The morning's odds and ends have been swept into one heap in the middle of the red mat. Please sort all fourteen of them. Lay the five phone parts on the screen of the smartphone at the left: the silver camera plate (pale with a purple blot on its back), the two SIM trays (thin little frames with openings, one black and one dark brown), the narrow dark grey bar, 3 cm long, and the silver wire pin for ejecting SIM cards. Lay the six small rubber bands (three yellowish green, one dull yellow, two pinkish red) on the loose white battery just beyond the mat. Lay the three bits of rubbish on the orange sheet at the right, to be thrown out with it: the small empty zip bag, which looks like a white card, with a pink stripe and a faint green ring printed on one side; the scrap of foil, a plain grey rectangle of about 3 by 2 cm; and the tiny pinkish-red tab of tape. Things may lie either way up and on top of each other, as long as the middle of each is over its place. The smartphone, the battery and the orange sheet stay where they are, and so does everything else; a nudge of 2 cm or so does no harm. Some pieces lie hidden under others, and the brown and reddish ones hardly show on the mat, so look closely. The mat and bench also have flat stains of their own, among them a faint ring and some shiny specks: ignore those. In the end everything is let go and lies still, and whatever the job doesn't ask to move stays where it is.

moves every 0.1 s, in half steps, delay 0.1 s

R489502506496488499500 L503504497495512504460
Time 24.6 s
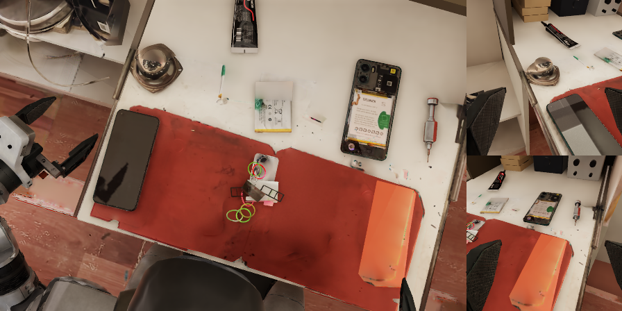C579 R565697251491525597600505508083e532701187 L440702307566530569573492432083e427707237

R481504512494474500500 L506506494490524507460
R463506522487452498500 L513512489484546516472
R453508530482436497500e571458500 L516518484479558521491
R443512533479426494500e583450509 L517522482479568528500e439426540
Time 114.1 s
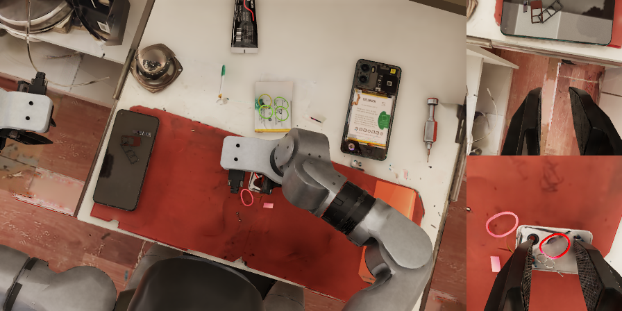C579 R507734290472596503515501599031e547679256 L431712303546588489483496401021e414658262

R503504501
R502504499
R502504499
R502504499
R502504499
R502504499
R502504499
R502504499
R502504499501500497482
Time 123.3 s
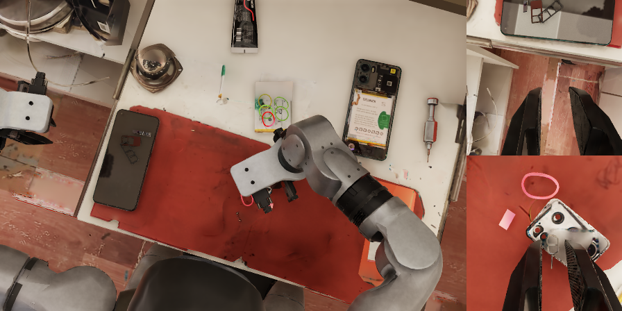C579 R511734286473596488459500591017e549676255 L431712303546588489483496401021e414658262

hold
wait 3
R502504499499502498483
R502502499499502498483
R501504502500502500493
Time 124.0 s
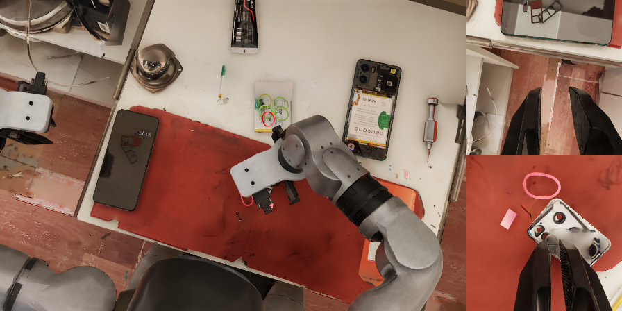C579 R511734286474596488458500591007e549676255 L431712303546588489483496401021e414658262

R500504500500502500493
R501504502500502500493
R500494500
R500486500
R503472503
R506460506
R504462507
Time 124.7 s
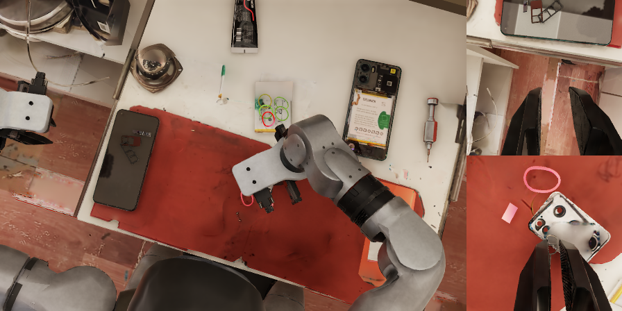C579 R512732287476596489459500591008e550675255 L431712303546588489483496401021e414658262

R502468506
R497480503
R494486502
R494488502
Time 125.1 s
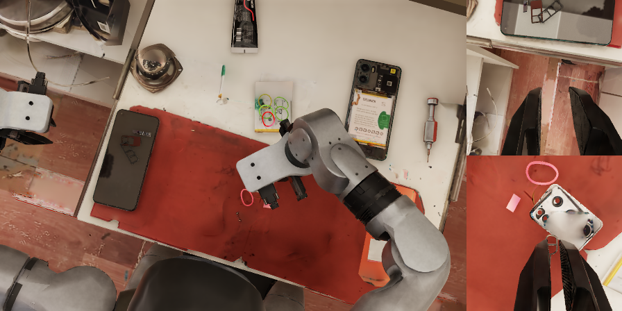C579 R514729287476596489459501591007e551673255 L431712303546588489483496401021e414658262

R494490502
R496490501
R495490504
R496492501
R496494501
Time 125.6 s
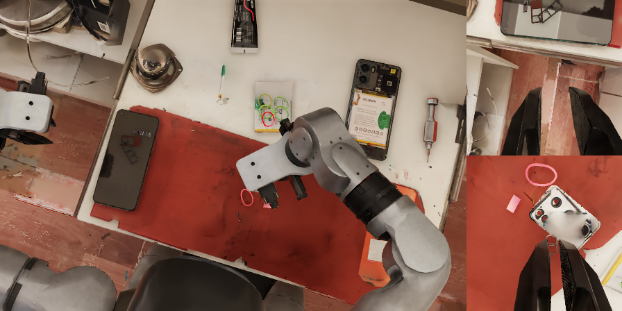C579 R513728288475596489459500591007e551673255 L431712303546588489483496401021e414658262

hold
hold
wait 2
R478500503499506503493 L482494504501500496500
R454500506499512504493 L467488508500500494500
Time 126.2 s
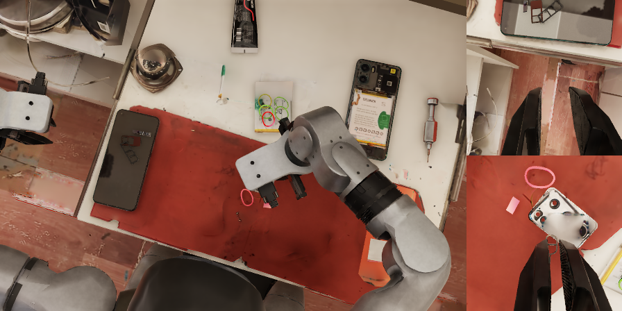C579 R513727288474596488459500591007e550673256 L431712303546588489483496401021e415658262

R411500512498526507493 L460482513501500491500
R385498514497536509493 L460480513501500491500
R366498515497542511493 L473486509
R368498519497548511493 L484492503
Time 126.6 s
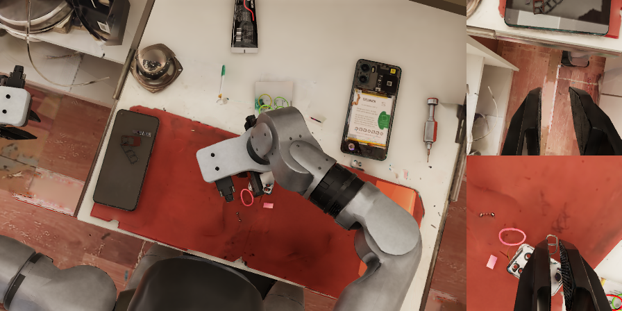C579 R495727289468594491472500596007e541675261 L425710305550586489483497401021e416661266

R369498523497550511493 L491500497
R372498526497550511493 L492504494
R374500528499550511493 L492504496
R376502527501548510493 L496502499
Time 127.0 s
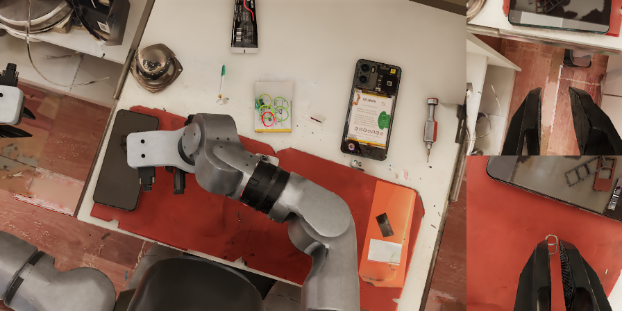C579 R465725292457590500501500600007e518678264 L424709304551586489484497401021e417660267

R406510528502542506493
R433520526501534504493
R471530522502522499493 L496500499
R497536516504510499493
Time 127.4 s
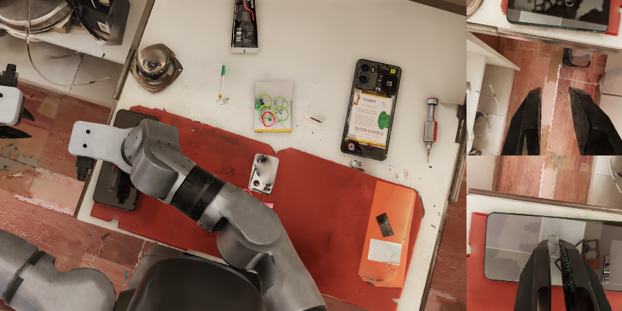C579 R449726294453588507519502598007e502677261 L424709305551586489484497401021e417660267

R508526512505502496493
R506514504505498496493
R506508504504498494493
R503504501505496496493
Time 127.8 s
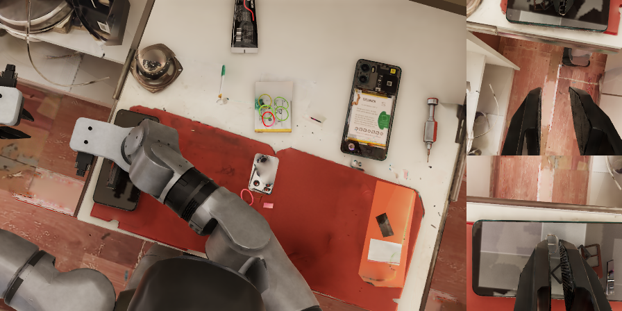C579 R449730296453588509523502597007e499677260 L424709304550586489484497401021e417660267

R503506503505498496493
R502504499505496496493
R502504499504498494493
hold
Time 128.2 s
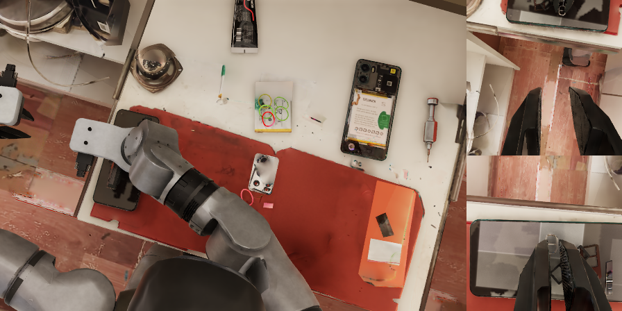C579 R449730296454588510522501597007e499677260 L424709305551586489484497401021e417660268

R503502501
hold
hold
hold
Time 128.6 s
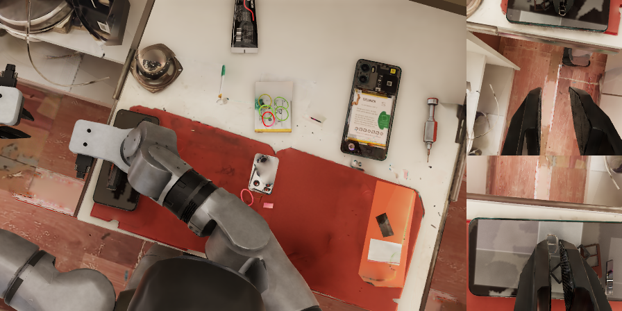C579 R449730296455589510522500597007e499677260 L424709305551586489484497401021e417660268

R500498500500500500514 L500500500500500500500
R500494500500500500509
R519478494499498498505
R536462488
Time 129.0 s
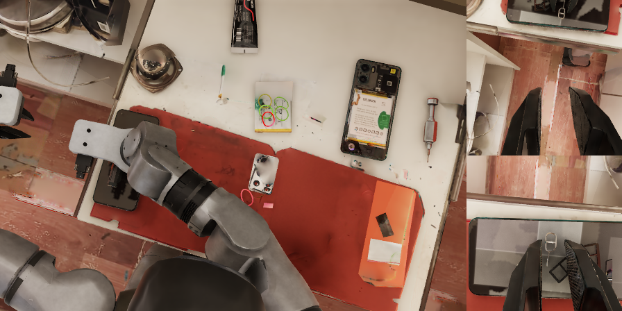C579 R450729296455589511522499597016e501677260 L424709305551586489484497401021e417660268

R580470468496494495500
R611486448495492491500
R632498435494488487500
R631498429494486489500
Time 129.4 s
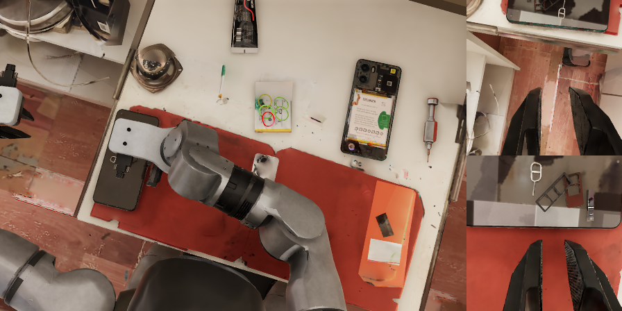C579 R469727294461591511523498597016e519681263 L424709305551586489484497401021e417660268

R631498431494486489500
R632498435495488491500
R623498440495486491500
R617498446496488493500
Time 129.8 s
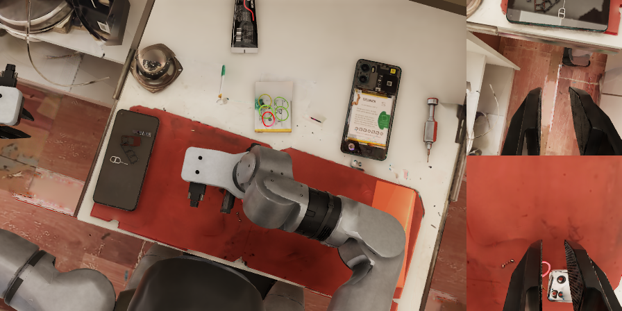C579 R497728284470595508519498598016e542681258 L424709305551586489484497401021e417660268

R583496459497488497500
R557496467496490499500
R520496483499492503500
R506496494
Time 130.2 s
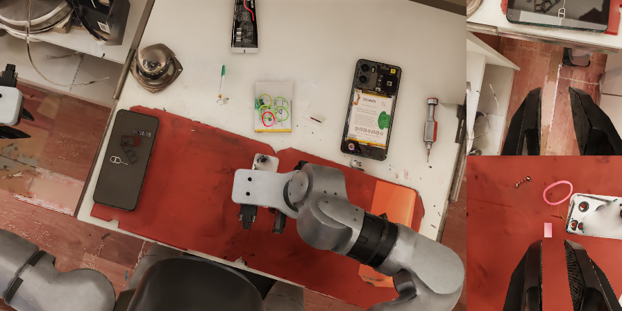C579 R513728277474597504514500599016e555677249 L424709305551586489484497401021e417660268

R496496499
R499496503
R501496502
hold
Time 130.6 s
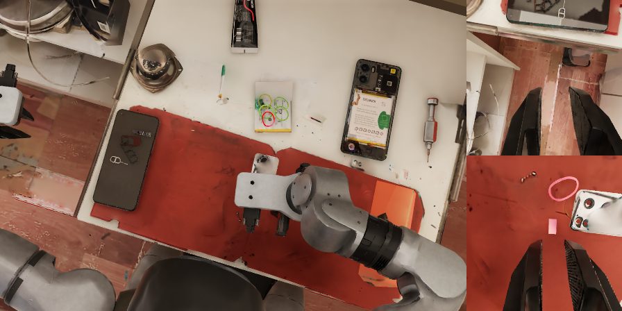C579 R513728276474596503512500599016e556676248 L424709305551586489484497401021e417660268

R499496503
R499496503
hold
hold
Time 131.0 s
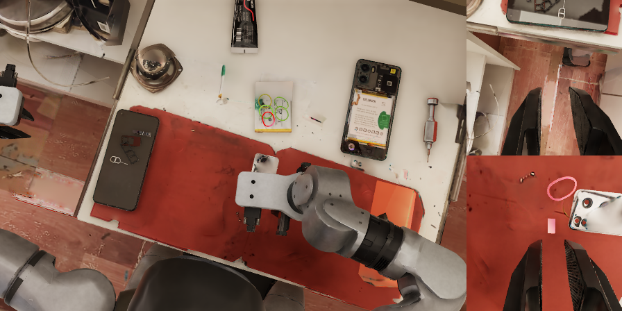C579 R513728277473596503513500599016e557676248 L424709305551586489484497401021e417660268

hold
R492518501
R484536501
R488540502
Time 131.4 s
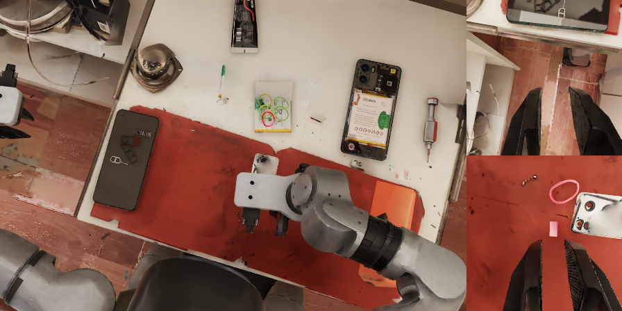C579 R511730276471596502512502599016e556678248 L424709305551586489484497401021e417660268

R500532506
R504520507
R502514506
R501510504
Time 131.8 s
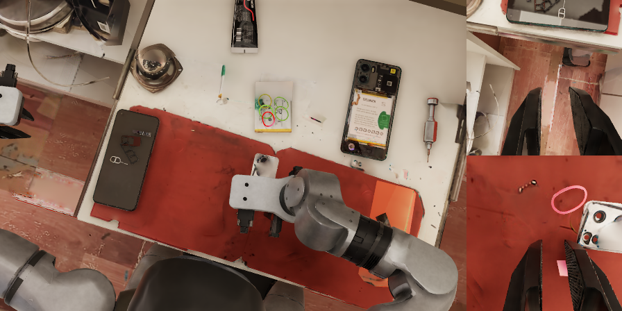C579 R510734276472596502513501599016e555680248 L424709305551586489484497401021e417660268

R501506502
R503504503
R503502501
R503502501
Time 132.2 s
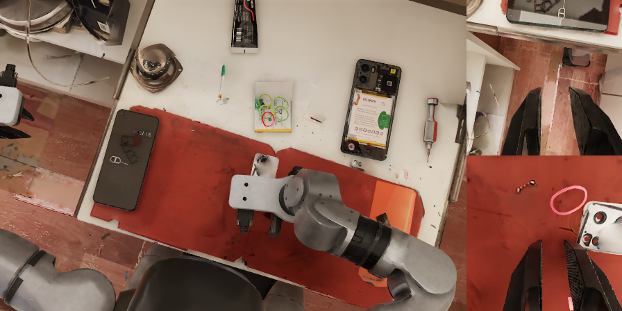C579 R510734276472596503513501599016e555681248 L424709305551586489484497401021e417660268

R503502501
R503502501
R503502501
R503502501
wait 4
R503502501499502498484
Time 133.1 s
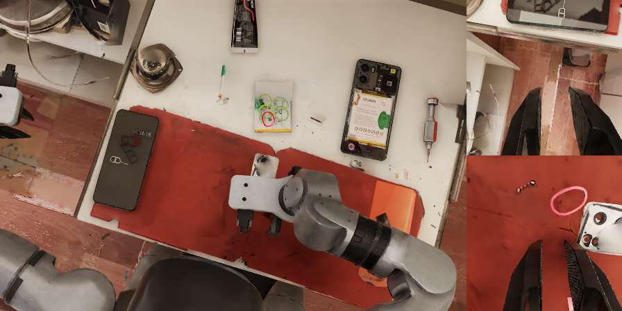C579 R510734276472596503512501599016e555681248 L424709305551586489484497401021e417660268

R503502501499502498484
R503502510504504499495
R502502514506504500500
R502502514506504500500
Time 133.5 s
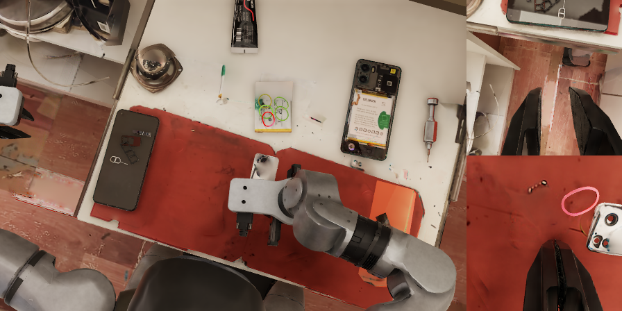C579 R510734274472596499511504599000e555680248 L424709305551586489484497401021e417660268

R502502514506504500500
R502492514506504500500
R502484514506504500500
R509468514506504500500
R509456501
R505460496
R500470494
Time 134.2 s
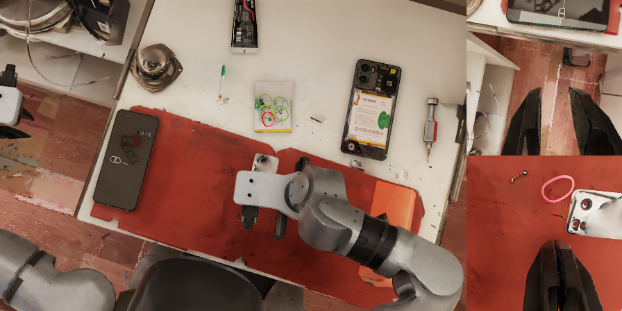C579 R513730278474597505514499599000e556678248 L424709305551586489484497401021e417660268

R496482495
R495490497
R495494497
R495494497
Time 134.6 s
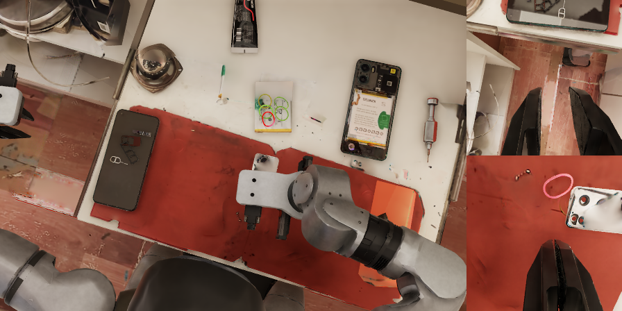C579 R513728277474596504514500599000e556676248 L424709305551586489484497401021e417660268

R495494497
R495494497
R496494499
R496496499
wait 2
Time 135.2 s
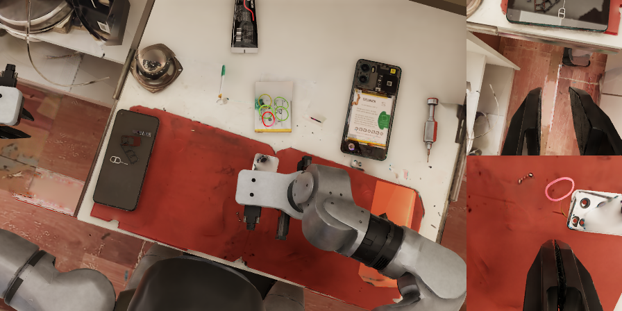C579 R513727277473596503513500599000e557676248 L424709305551586489484497401021e417660268

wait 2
R518500503500494500525
R536500507500490500525
R559504513501482497516
R573506517501476497500
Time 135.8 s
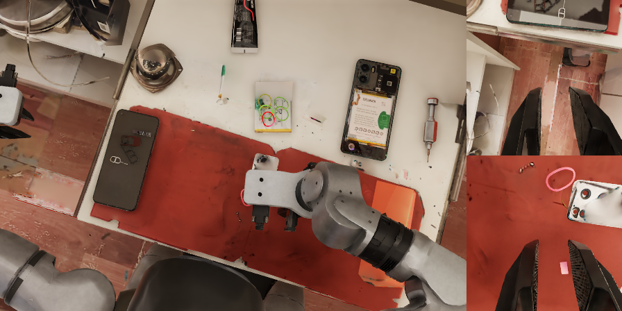C579 R516727277472596501510501599023e559674246 L424709305551586489484497401021e417660268

R566506515501476497500
R552504513502480499500
R527504506502488499500
R515506501
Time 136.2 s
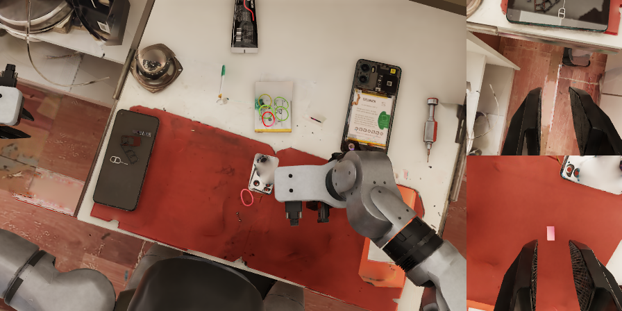C579 R526727280471596499498500600024e562671242 L424709305550586489484497401021e417660268

R508506498
R508504499
R508504499
R506504500
